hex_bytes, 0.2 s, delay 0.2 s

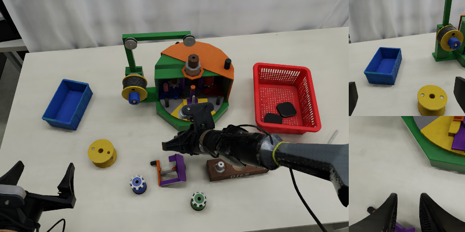R 8 630 301, -44 79 43, 89 34 30, 22. L -280 517 180, 3 27 96, 100 3 -4, 99. Camera 716, -2 86 51, 100 2 0

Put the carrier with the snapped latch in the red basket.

8C48768046D581C844CAE800800800800800800000
